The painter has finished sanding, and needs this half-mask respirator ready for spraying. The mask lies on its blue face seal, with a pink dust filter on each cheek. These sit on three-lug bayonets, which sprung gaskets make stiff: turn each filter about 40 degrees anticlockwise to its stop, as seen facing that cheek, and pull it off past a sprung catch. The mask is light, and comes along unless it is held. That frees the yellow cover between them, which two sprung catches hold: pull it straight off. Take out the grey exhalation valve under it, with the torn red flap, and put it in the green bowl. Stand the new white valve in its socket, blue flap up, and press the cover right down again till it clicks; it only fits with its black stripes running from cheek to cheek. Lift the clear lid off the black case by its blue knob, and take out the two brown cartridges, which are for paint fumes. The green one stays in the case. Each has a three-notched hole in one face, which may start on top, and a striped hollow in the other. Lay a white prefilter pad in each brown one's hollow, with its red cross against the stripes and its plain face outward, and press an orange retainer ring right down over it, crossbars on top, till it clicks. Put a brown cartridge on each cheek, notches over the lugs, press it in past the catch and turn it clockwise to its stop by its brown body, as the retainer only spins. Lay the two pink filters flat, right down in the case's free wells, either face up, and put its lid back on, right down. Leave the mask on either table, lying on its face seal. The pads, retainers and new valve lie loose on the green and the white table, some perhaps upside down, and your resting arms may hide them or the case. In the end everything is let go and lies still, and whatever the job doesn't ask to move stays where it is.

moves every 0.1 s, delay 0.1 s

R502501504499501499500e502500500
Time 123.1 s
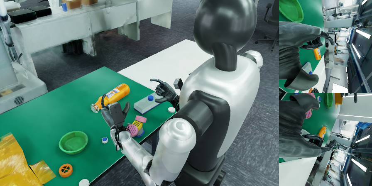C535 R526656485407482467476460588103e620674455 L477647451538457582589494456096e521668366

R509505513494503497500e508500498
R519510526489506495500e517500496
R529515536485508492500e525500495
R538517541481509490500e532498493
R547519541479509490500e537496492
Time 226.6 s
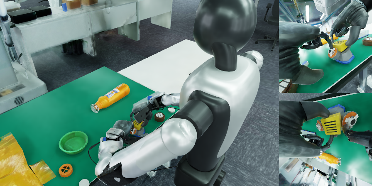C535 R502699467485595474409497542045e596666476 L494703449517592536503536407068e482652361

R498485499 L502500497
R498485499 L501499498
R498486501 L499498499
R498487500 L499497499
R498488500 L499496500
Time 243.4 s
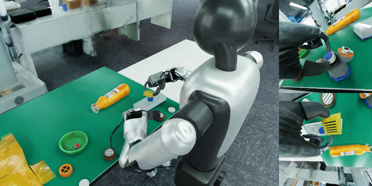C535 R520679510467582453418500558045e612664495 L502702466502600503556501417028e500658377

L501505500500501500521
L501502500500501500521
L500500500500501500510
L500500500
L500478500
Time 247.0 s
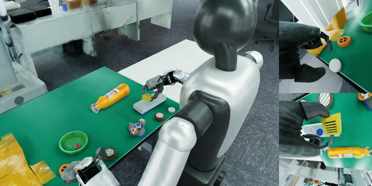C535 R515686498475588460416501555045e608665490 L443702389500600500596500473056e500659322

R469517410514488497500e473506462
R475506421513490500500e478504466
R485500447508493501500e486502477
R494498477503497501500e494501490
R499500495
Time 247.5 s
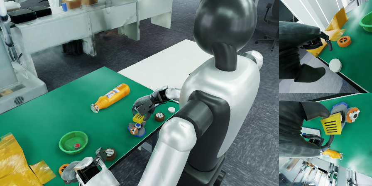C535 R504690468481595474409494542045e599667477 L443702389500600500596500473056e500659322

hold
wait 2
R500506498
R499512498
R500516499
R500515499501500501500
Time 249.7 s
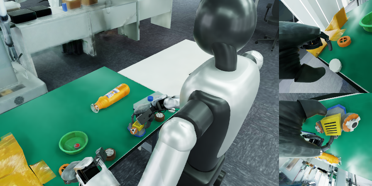C535 R504702467481595475409492541059e599668476 L443702389500600500596500473056e500659322

R499485501
R500485501
R500487502
R500487501
R500486502
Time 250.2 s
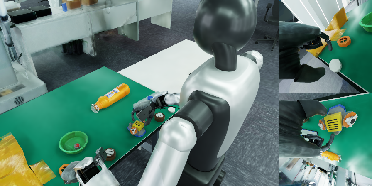C535 R504696467481595475409493541059e599668477 L443702389500600500596500473056e500659322

R499484501
R499484501
R499487501
R499492500
R499497500
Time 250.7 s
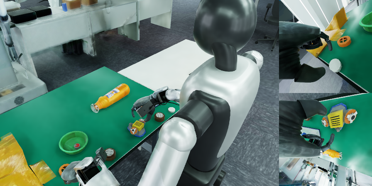C535 R504690467481595475409492541059e599668477 L443702389500600500596500473056e500659322

hold
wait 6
R509505511500502499500e508503502
R533519541502508496500e530509506
R568534575506515491500e558513511
R597538593510518486500e577510513
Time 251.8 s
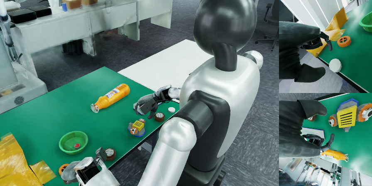C535 R517695483483596480414495551059e610669479 L443702389500600500596500473056e500659322

R610529590513517484500e581501512
R600515573514513486500e571494510
R567505544510507490500e547492506
R529502516504502495500e520496503
R507500503
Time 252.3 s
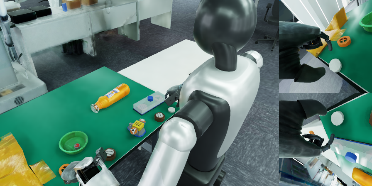C535 R556702513500600499425500566059e637669483 L443702389500600500596500473056e500659322

hold
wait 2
R501506501
R500513500
R500516498
R500516498
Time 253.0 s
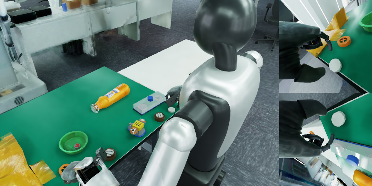C535 R556706513500600500425500566059e638669483 L443702389500600500596500473056e500659322

R499515498
R500513498
R500511498
R500511498
R499511498
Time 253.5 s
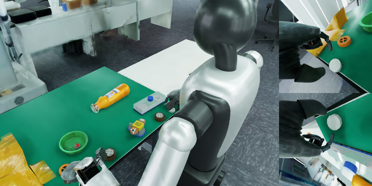C535 R556712514500600500425500566059e638669483 L443702389500600500596500473056e500659322

R499507498500500500476
R499502498500500500476
R499501499500500500491
hold
R500495498
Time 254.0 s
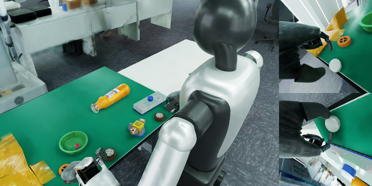C535 R555713513500600500425500566040e637670482 L443702389500600500596500473056e500659322

R500489498
R499485500
R500485501
R500487501
R500487501
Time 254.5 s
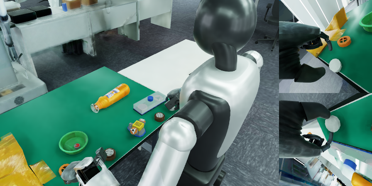C535 R555707513500600500425500566040e638669482 L443702389500600500596500473056e500659322

R500486501
R500485502
R500484502
R499486502e495503495
R499493501e496503494
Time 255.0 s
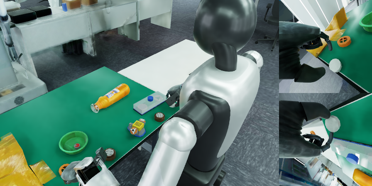C535 R556700513501600500425501566040e637670482 L443702389500600500596500473056e500659322

R498498499
hold
hold
R487502489500496501500e491502497
R460504465501488501500e470506491
R438501444502482501500e452507487
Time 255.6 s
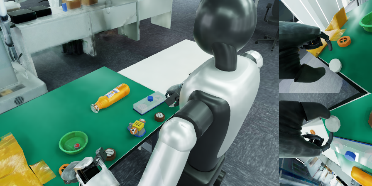C535 R549702507501600501420500560040e632671480 L443702389500600500596500473056e500659322

R445495450503484502500e458504488
R473495476501493502500e479501494
R493498495
hold
hold
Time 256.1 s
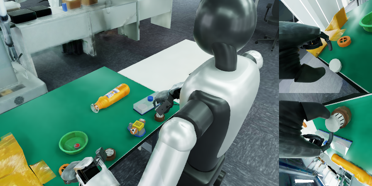C535 R535700495499600503413497549040e620672477 L443702389500600500596500473056e500659322

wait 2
R500506501504500496500
R501512502508500492500
R500511501507499493500
R500509501503499497500
R500509501
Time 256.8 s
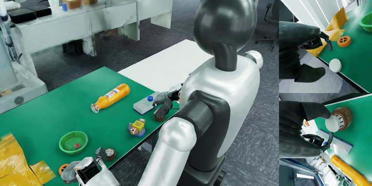C535 R535705496507599511413501549040e619672477 L443702389500600500596500473056e500659322

R498505497
R496501494
R497500495500500500522
R499500498500500500522
R500500500500500500510e501499505
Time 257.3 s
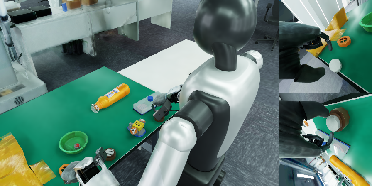C535 R534706494507599511413501549054e618672477 L443702389500600500596500473056e500659322

Re501499505
R501494502
R501489501
R499485500
R499484500
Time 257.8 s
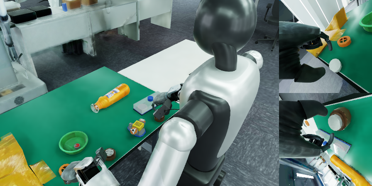C535 R535702494508599511413501549054e617672478 L443702389500600500596500473056e500659322

R498484500
R499484500
R499484500
R499487500
R498487500500500501523
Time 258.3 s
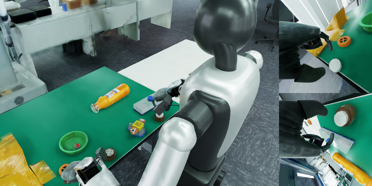C535 R535695495508599511413501549054e615672478 L443702389500600500596500473056e500659322

R499486499500500500523
R499484499500500500511
R498484500
R498484500
R499484500
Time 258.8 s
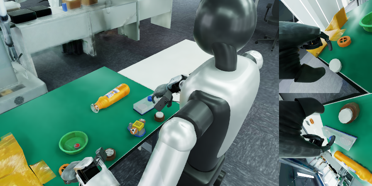C535 R535688494508599511413502549074e613671478 L443702389500600500596500473056e500659322

R499484499
R499487500
R498493500
R499497500
hold
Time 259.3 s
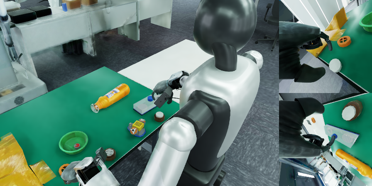C535 R535684495508599511413501549074e611671478 L443702389500600500596500473056e500659322

hold
R501503506500501500500e503500503
R506512525499506499500e507499509
R516523552497512497500e513497517
R529530576496518497500e519495524
R543531594496522498500e523493529
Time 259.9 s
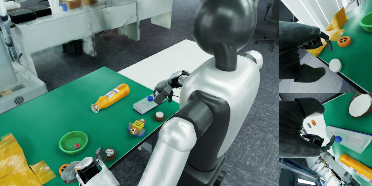C535 R540692513511599505422505562074e615669484 L443702389500600500596500473057e500659322

R557528603497525499500e526490531
R569520606498527501500e527487531
R576510600500526504500e527485529
R577501589502524506500e525484526
R571495572502521506500e522485522
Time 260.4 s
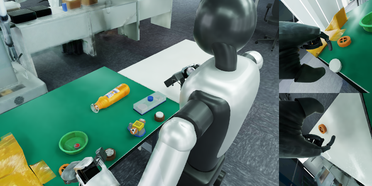C535 R575701564505600498456504590074e627664497 L443702389500600500596500473057e500659322

R557492552502516505500e517487516
R535493531502509503500e510492510
R514496512501503501500e504496504
R503498504
R501498502
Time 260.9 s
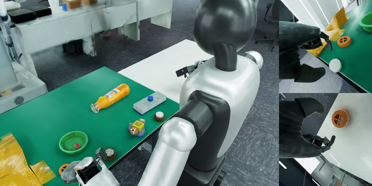C535 R590699577500600499470501595074e632660502 L443702389500600500596500473057e500659322

R501498502
R501499501
R501499501
R500499501
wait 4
R499506500
R499512500
R499515499
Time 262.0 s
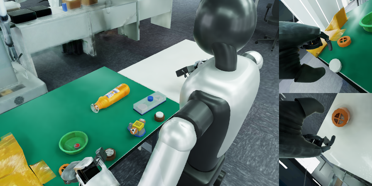C535 R591700578500600500471500596075e632660502 L443702389500600500596500473057e500659322

R498516498
R498516498
R498516498
R498512499
R498512499
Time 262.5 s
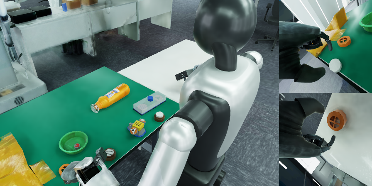C535 R590708578500600500471500596075e631660502 L443702389500600500596500473057e500659322

R498514499
R498513498
R499511498
R499511498
R499508498
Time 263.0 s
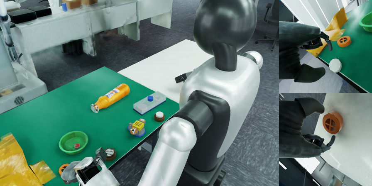C535 R590713578500600500471500596075e629660503 L443702389500600500596500473057e500659322

R498503498500500500474
R498501499500500500474
R499502499500500500490
R499502498
R499496498
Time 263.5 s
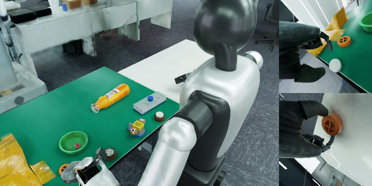C535 R590714578500600501471499596055e629660503 L443702389500600500596500473057e500659322

R499490498
R500486500
R501485501
R502484502
R502484502
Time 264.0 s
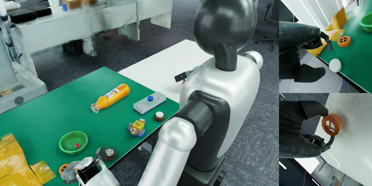C535 R589707578500600500470500596055e630661502 L443702389500600500596500473057e500659322

R502487501
R502493501
R501498501
R501499501
R501499501
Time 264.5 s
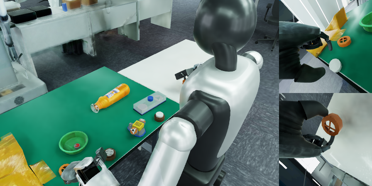C535 R590704578500600500471500596055e631660502 L443702389500600500596500473057e500659322

hold
R501499501
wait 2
R497499500e500500501
R487496497501497500500e498499501
R474492492503492500500e497500501
R461488486505489500500e495500501
R451487479505487500500e494499502
R443487469505484500500e493499502
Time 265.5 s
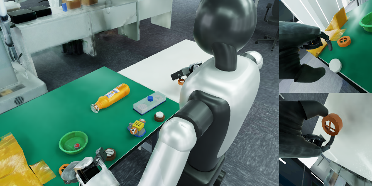C535 R575700572500600505458495591055e630660502 L443702389500600500596500473057e500659322

R440487459505482500500e493499502
R440489448504480500500e493499502
R443492438503479500500e493499501
R449495430502478500500e493499501
R457498423501478500500e493499501
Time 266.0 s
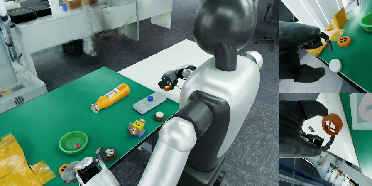C535 R545696543497599511429490570055e626660503 L443702389500600500596500473057e500659322

R467501421499479499500e494499501
R477503422498480499500e494499501
R487503427498482498500e495499501
R495504435497484498500e496499501
R500504447497487498500e497499501
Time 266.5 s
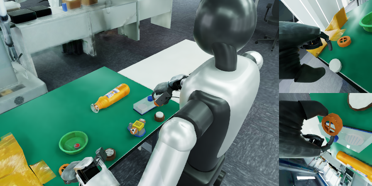C535 R535697505496600505409495542055e624660503 L443702389500600500596500473057e500659322

R502503461498491498500e498500500
R502501478499494499500e498500500
R500500491e499500500
R499500497
hold
